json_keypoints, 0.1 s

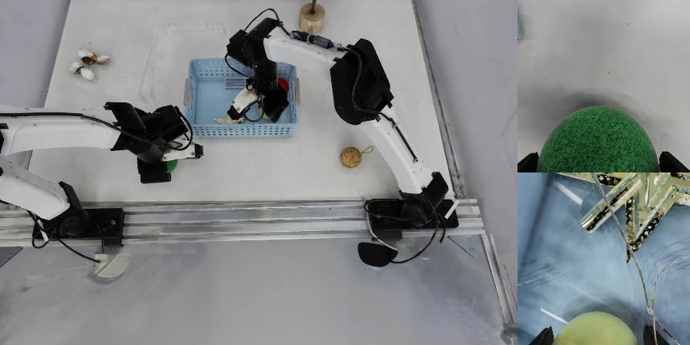R 308 -63 26, -11 -7 -99, 86 49 -13, 65. L 158 214 46, 22 3 -98, -97 -7 -22, 89. Camera -222 -19 876, 38 -1 -93, -3 -100 0
{"right": {"points": [321.5, -54.4, 144.8, 271.6, -83.6, 31.3, 345.2, -41.7, 20.3]}, "left": {"points": [131.9, 210.5, 163.1, 104.7, 209.6, 34.1, 211.0, 217.4, 57.9]}}

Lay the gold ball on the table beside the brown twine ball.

{"right": {"points": [322.2, -54.3, 148.1, 278.3, -80.1, 33.6, 340.4, -44.7, 24.5]}, "left": {"points": [131.9, 210.5, 163.1, 104.4, 209.6, 34.1, 211.3, 217.4, 58.0]}}
